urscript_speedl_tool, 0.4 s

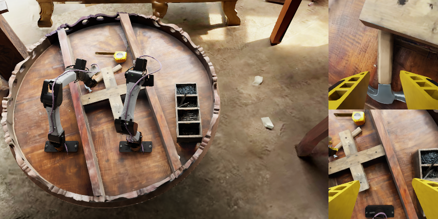R -131 1356 860, -2 88 47, 100 1 1, 94. L -477 1622 1034, 29 89 35, 65 9 -75, 54. Camera 1670, 0 89 45, 100 0 0

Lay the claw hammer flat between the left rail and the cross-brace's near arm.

speedl(in_tool([0.000, 0.000, 0.000, 0.00, 0.00, 0.00]), a=5) # right
rq_move(0) # right
speedl(in_tool([-0.002, -0.004, 0.034, 0.00, -0.01, -0.02]), a=5) # left
rq_move(108) # left
